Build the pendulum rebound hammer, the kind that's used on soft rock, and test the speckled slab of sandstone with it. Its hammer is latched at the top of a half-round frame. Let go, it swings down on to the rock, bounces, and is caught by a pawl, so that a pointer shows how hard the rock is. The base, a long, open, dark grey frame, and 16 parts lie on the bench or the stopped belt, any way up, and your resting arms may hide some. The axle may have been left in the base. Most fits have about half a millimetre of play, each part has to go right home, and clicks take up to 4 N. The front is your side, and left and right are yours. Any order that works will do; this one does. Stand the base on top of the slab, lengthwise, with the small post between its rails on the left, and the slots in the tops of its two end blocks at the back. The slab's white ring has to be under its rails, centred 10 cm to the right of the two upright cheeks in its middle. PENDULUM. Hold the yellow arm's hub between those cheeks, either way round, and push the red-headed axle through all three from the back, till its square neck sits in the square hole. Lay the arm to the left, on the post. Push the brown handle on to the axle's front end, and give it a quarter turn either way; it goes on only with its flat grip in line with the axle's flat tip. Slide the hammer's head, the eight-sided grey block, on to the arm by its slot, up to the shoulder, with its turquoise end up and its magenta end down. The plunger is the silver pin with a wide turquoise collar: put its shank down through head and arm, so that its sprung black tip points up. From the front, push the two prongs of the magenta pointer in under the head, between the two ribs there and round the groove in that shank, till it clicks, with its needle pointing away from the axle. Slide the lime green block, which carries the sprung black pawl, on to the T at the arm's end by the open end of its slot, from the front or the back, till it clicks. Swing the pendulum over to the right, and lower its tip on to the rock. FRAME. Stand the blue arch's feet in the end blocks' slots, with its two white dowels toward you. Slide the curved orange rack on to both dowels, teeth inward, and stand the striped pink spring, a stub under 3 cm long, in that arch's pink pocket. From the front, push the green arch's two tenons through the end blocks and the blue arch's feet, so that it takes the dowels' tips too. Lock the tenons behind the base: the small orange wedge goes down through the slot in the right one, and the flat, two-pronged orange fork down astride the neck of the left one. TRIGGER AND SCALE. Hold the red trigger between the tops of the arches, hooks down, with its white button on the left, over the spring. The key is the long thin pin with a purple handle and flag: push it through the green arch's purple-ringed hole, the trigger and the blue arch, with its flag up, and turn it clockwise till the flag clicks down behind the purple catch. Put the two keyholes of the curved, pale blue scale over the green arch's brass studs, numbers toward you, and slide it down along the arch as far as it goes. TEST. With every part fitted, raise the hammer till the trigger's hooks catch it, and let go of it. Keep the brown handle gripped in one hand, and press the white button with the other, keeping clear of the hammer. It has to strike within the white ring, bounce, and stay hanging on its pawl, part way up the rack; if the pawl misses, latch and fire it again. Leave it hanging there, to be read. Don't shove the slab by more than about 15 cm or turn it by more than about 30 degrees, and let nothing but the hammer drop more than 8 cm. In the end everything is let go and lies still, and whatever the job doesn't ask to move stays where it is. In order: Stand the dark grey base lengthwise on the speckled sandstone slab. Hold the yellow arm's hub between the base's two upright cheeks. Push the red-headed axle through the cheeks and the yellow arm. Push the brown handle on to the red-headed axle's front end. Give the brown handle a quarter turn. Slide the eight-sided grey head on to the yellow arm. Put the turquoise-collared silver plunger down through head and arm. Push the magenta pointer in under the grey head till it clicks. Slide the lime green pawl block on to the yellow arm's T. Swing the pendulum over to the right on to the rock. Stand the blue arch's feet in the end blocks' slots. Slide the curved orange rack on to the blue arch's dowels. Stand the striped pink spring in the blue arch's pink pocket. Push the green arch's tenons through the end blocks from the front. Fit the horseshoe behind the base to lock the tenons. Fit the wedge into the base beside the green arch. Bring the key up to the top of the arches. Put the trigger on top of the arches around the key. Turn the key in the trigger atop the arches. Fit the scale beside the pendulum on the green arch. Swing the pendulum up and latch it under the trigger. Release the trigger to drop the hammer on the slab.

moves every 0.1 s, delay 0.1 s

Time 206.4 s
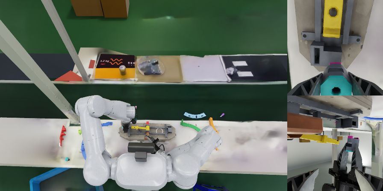C557 R489792353432514572428499431045e587733332 L456798373482598499506500400032e434669349

L507501502500502499490
L507501502500503499490
L507501503
L507500503500502500490
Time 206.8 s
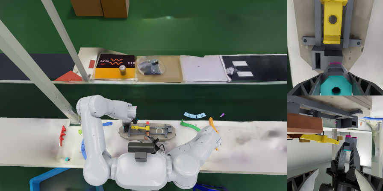C557 R489792353432514572428499431045e587733332 L458799373483598499503500400032e436670349

L507500502
L507500502500502500490
L507501502500502500490
L506501503500503500490
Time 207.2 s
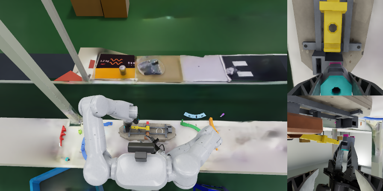C557 R489792353432514572428499431045e587733332 L460799373482598499501499400032e437670350

L506501503
L506500502
L505499501
L503499501
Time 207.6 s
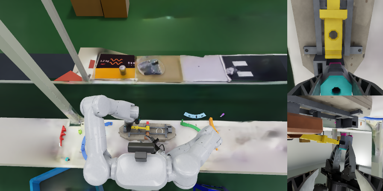C557 R489792353432514572428499431045e587733332 L462800374482598499499499400032e439671350

L502499502
L501499502
hold
hold
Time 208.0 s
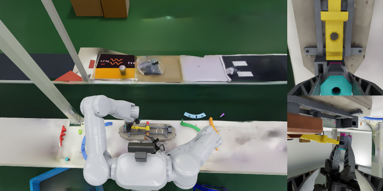C557 R489792353432514572428499431045e587733332 L462800374482598499499499400032e439671350

hold
L503500500
L506501500500501499490
L507501500
L507502500501500499490
L504501500
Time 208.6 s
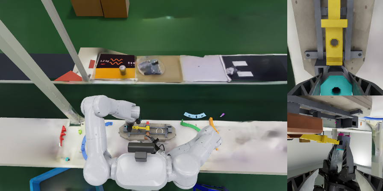C557 R489792353432514572428499431045e587733332 L464800374483599500498500400032e439671351

hold
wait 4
L500501500
L502501500
L505501500
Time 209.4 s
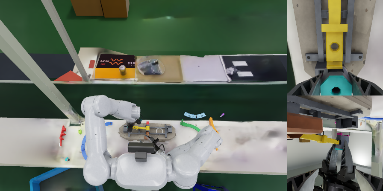C557 R489792353432514572428499431045e587733332 L465800374483599500498500400032e440672351

L506501501
L506501501
L506501501
L507501501
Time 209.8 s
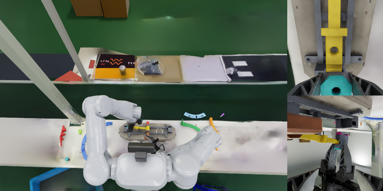C557 R489792353432514572428499431045e587733332 L466800374482598500499500400032e441672351

L511501501
L515502501
L519502500
L520503499500502497490
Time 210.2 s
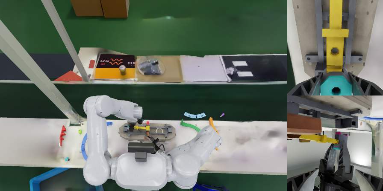C557 R489792353432514572428499431045e587733332 L466800374480598500500500400032e442673352

L524504499500502496490
L525504499500502496490
L524505498500502495490
L515503497
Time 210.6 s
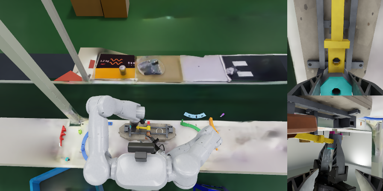C557 R489792353432514572428499431045e587733332 L473801374483599501498501400032e445674352

L507502500e511499499
L506501500e511498499
L503501500
L503501500
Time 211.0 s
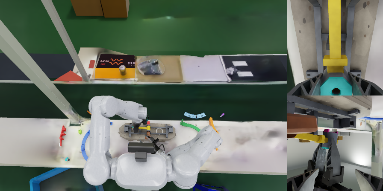C557 R489792353432514572428499431045e587733332 L475802374484599501498501400032e447674352

L503501500
L502501500
hold
hold
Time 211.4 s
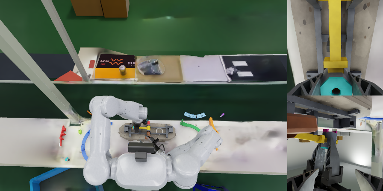C557 R489792353432514572428499431045e587733332 L476802374484599501498501400032e448674352

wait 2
L502500499500499501490
L504500498
L506501498
L505501499
L503500499e510498498
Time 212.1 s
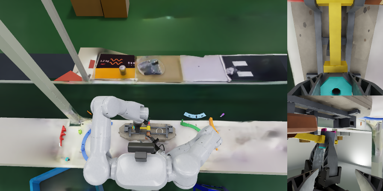C557 R489792353432514572428499431045e587733332 L477802374482598501499501400032e450674352

L502500499e510497498
L502500499
L502500499
L502500499
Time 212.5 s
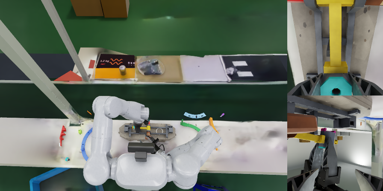C557 R489792353432514572428499431045e587733332 L477802374482598501499501400032e452674352

L502500499
L502500499
L502500499
L502500499
L502500499
L502500499
L502500499
L502500499
L502500499
L502500499
L502500499500500500514
L502500499500500500508
L502500499500500500506
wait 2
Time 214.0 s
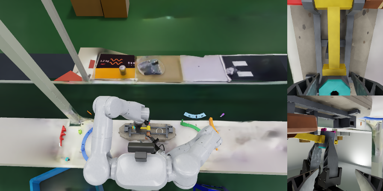C557 R489792353432514572428499431045e587733332 L478802373482598501499501400040e452673351

hold
L501494500
L502488500
L503485500
L502485500
L502485500
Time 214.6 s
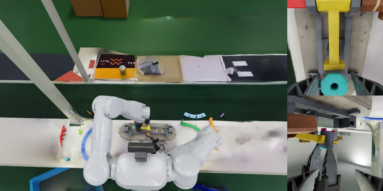C557 R489792353432514572428499431045e587733332 L479797373482598501499501400040e452670350

L502485500
L497489498
L490492495500501501500e501489493
L487494494e501489492
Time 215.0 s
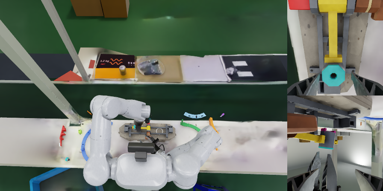C557 R489792353432514572428499431045e587733332 L478793372482598501499501400040e451667348

L485494495500501502500
L490496496
L490499496500500501506
L488501495501500501506
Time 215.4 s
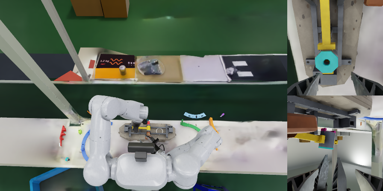C557 R489792353432514572428499431045e587733332 L474792370480598501498501400042e451664346

L485501494501501502500
L485501494
L485501495
L485501494500501501500
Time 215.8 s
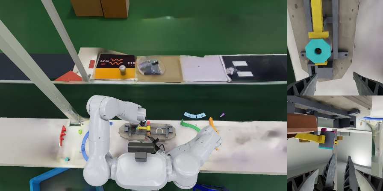C557 R489792353432514572428499431045e587733332 L469792368479598502496502400045e449663345

L485502494500501502500
L488501495
L488501496
L486501496501501501500
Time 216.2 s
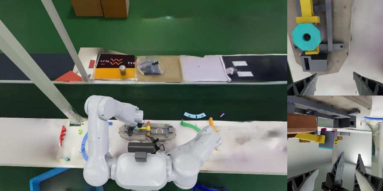C557 R489792353432514572428499431045e587733332 L464793366477597503495502400045e447662345

L485502494
L485502493500501502500
L485501494
L485501494
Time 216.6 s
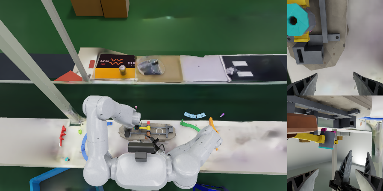C557 R489792353432514572428499431045e587733332 L458794363475597504493502400045e445661344

L485501494501500501500
L488501495
L488501495500501501500
L487501495
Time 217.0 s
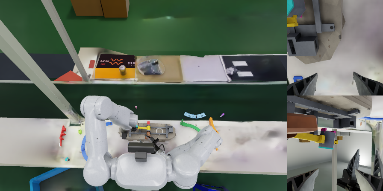C557 R489792353432514572428499431045e587733332 L453794361474596505492503400045e444661344

L485502494500500502500
L485502494
L485502494500501502500e489501501
L485501493e488501500
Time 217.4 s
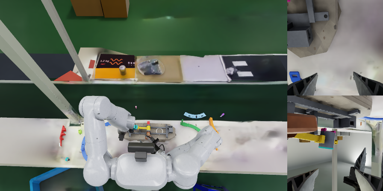C557 R489792353432514572428499431045e587733332 L448795359472596505491503400045e442660343

L486502492500501501500
L488501494
L488501495
L487501495500500501500
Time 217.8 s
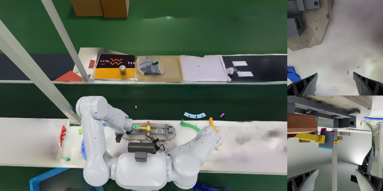C557 R489792353432514572428499431045e587733332 L443796356471596506490503401045e439660343

L486502494500500502500
L486502494
L485502493500501501500
L485502492500501502500
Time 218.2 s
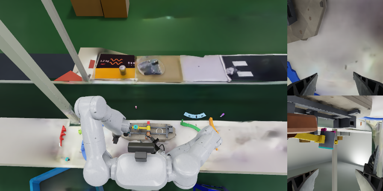C557 R489792353432514572428499431045e587733332 L438797354469595506489503401045e437660343

L485501493
L488501495e491501500
L488501494500500501500e490502500
L487502494
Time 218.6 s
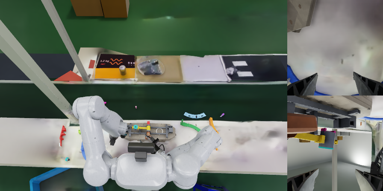C557 R489792353432514572428499431045e587733332 L433797352468594507488503401045e435661343

L485502492500501501500
L485502492
L485502492500500502500
L486502493
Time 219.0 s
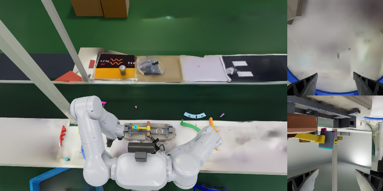C557 R489792353432514572428499431045e587733332 L428798350466594508486504401045e433661343

L486502492500501502500
L488502493
L488502493
L487502494500500501500
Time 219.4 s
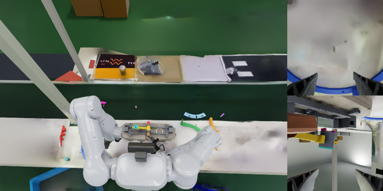C557 R489792353432514572428499431045e587733332 L423799348465593509485504401045e432662343

L485502492
L486502492499501502500
L485502492
L485502493e490503500
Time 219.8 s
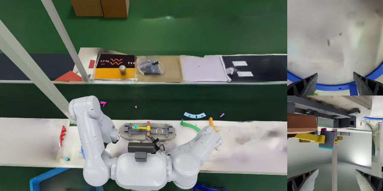C557 R489792353432514572428499431045e587733332 L418799345463593509483503401045e430662343

L485502492500500501500e488504500
L489502493
L489502492500500502500
L487502493
